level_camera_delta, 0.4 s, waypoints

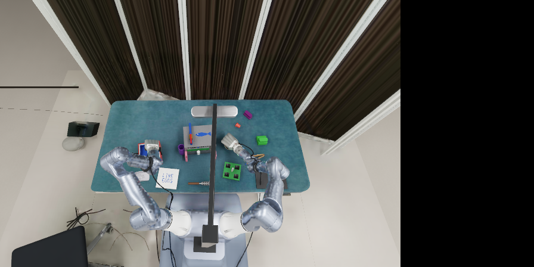R 198 1324 627, 0 100 -1, -71 0 70, 65, tips -26 86 120, -39 140 135, -34 78 77, -48 82 64, -65 81 58. L -273 1218 514, 4 97 -26, -17 26 95, 104, tips -3 66 139, 8 162 145, 13 81 72, 32 79 72, 49 80 66. Camera 1347, 0 88 48, 100 0 0

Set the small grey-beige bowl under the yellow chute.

R503499501501501499456t500500500 L500500500
